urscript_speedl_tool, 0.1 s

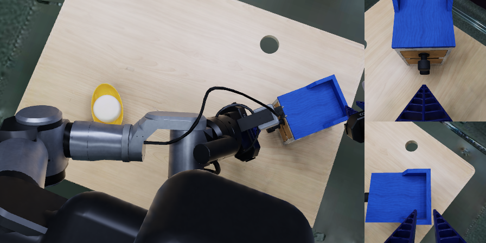R 366 1023 201, -22 81 54, 93 1 36, 25. L 174 1089 162, 62 74 24, 36 0 -93, 0. Camera 1226, 0 99 16, 100 0 0

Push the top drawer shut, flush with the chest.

speedl(in_tool([0.008, -0.005, -0.032, 0.00, 0.00, 0.00]), a=5) # right
rq_move(191) # right
speedl(in_tool([0.000, 0.000, 0.000, 0.00, 0.00, 0.00]), a=5) # left
rq_move(255) # left
